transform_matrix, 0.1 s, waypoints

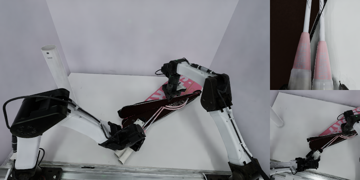R 439 -197 64, -1 -1 -100, 90 44 -2, 2. L 202 -8 21, 57 -37 -73, -57 -82 -2, 58. Camera -174 7 670, 75 1 -66, 3 -100 2
right matrix: -0.441 0.897 -0.014 0.439 0.897 0.441 -0.008 -0.197 -0.001 -0.016 -1.000 0.064; gripper: 0.002
left matrix: 0.593 -0.572 0.567 0.202 -0.434 -0.820 -0.373 -0.008 0.678 -0.024 -0.735 0.021; gripper: 0.058

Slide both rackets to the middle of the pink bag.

right matrix: -0.443 0.897 -0.008 0.438 0.897 0.443 0.003 -0.197 0.006 -0.006 -1.000 0.064; gripper: 0.000
left matrix: 0.602 -0.566 0.564 0.202 -0.429 -0.825 -0.370 -0.009 0.674 -0.019 -0.739 0.024; gripper: 0.057
